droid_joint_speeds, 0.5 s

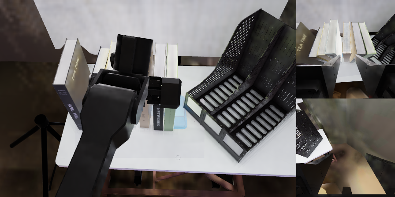R joints -1 71 74 -43 0 1, 358 -255 288, 76 -1 -65, -2 -100 -1, 86. L joints 20 84 83 -46 -6 -6, 371 402 265, 60 33 -73, 47 -88 -1, 37. Camera 106 180 736, 44 33 -84, 56 -83 -3

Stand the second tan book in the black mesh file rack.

[0.00, 0.00, 0.00, 0.00, 0.00, 0.00, 0.00, 0.01, 0.03, -0.02, 0.05, 0.00, 0.01, 0.58]
